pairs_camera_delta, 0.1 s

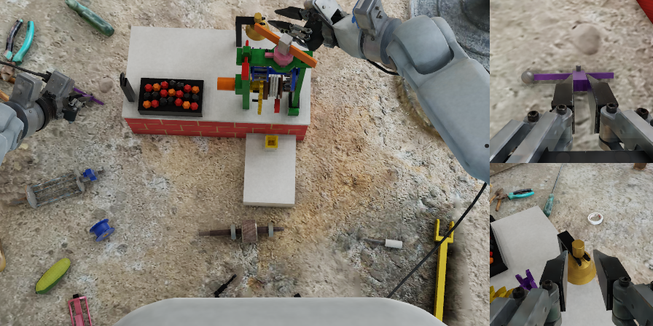R 59 -275 1042, -74 -31 60, 53 -82 22, 24. L -362 -148 1252, 30 -29 91, 88 46 -14, 12. Camera 1201, 0 -26 -97

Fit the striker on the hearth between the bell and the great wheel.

R: position x=+0 y=+0 z=+0 rotation rx=-0.1 ry=+0.0 rz=+0.0 grip=+1 | L: position x=+5 y=-5 z=-3 rotation rx=-7.6 ry=-4.1 rz=+1.7 grip=-12
